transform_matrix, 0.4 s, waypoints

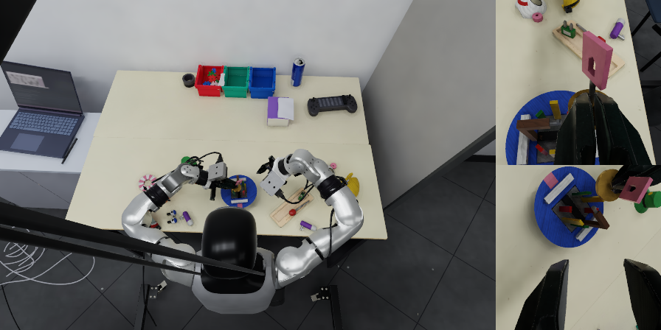R 287 -72 227, 10 57 -82, 50 68 54, 37. L 277 22 176, -1 -86 -50, -100 0 2, 4. Camera -110 -47 1058, 47 3 -88, 2 -100 -2
right matrix: -0.862 0.496 0.101 0.287 0.459 0.682 0.570 -0.072 0.214 0.538 -0.816 0.227; gripper: 0.037
left matrix: 0.015 -1.000 -0.005 0.277 -0.502 -0.003 -0.865 0.022 0.865 0.016 -0.502 0.176; gripper: 0.004

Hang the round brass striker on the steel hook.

right matrix: -0.972 0.053 0.228 0.278 0.162 0.855 0.493 -0.049 -0.168 0.517 -0.840 0.237; gripper: 0.036
left matrix: 0.011 -1.000 0.000 0.280 -0.500 -0.006 -0.866 0.023 0.866 0.010 -0.500 0.178; gripper: 0.000
